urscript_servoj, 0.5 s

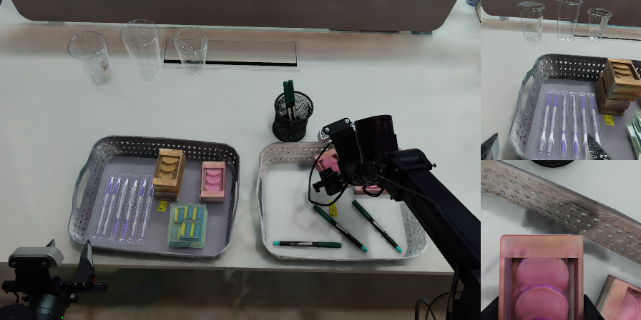R joints 11 103 76 -34 -7 -14, 430 -194 96, 43 23 -87, 46 -89 0, 51. L joints 2 3 10 -20 2 -3, 230 303 160, 97 0 -25, 1 -100 6, 61. Camera 16 5 870, 49 0 -87, 3 -100 1
servoj([0.1933, 1.7913, 1.3320, -0.5956, -0.1252, -0.2464]) # right
rq_move(108) # right
servoj([0.0314, 0.0576, 0.1741, -0.3484, 0.0408, -0.0517]) # left
rq_move(77) # left

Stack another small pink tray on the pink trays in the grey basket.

servoj([0.2210, 1.7867, 1.3630, -0.6230, -0.0994, -0.2028]) # right
rq_move(125) # right
rq_move(74) # left
